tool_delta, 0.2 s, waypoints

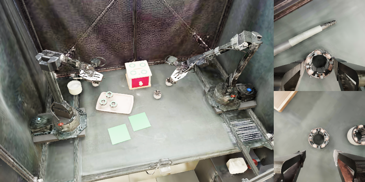R 244 976 957, -30 91 30, 69 -1 73, 52. L -278 1016 972, 11 93 35, 95 0 -32, 46. Camera 1040, 0 75 66, 100 0 0

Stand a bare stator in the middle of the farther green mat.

R500500500500500499501 L498521447500501500486
